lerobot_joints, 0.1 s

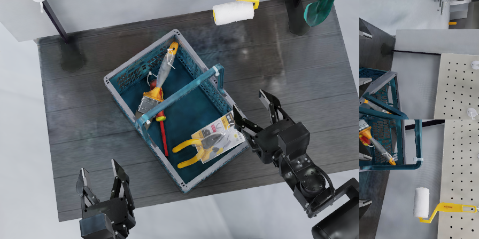R joints 21 -21 15 -117 -15 17 -6, 440 -141 201, 91 28 -30, 29 -96 -1, 54. L joints 36 11 -16 -125 10 9 24, 367 173 210, 96 6 -29, 9 -99 10, 54. Camera 242 43 1133, 21 -4 -98, -20 -98 0
{"right_j1.pos": 21.2, "right_j2.pos": -21.0, "right_j3.pos": 15.5, "right_j4.pos": -116.9, "right_j5.pos": -14.8, "right_j6.pos": 16.7, "right_j7.pos": -6.0, "right_grip.pos": 51, "left_j1.pos": 36.5, "left_j2.pos": 11.0, "left_j3.pos": -16.1, "left_j4.pos": -124.7, "left_j5.pos": 10.2, "left_j6.pos": 8.7, "left_j7.pos": 24.1, "left_grip.pos": 51}

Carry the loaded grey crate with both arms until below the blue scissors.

{"right_j1.pos": 17.1, "right_j2.pos": -22.7, "right_j3.pos": 16.1, "right_j4.pos": -120.4, "right_j5.pos": -17.6, "right_j6.pos": 26.3, "right_j7.pos": -5.5, "right_grip.pos": 50, "left_j1.pos": 32.7, "left_j2.pos": 7.1, "left_j3.pos": -23.3, "left_j4.pos": -127.0, "left_j5.pos": 8.0, "left_j6.pos": 17.6, "left_j7.pos": 36.1, "left_grip.pos": 50}
